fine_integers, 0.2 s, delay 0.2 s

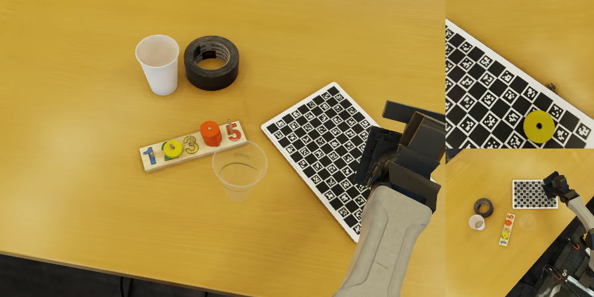R 502 -256 61, 65 -23 -72, -29 -95 4, 53. Camera 142 6 755, 50 4 -86, 6 -100 -1
50197,-25645,6061,27530,-3891,10998,5340

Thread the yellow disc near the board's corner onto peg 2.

48456,-27371,6734,27508,-3304,11295,5337
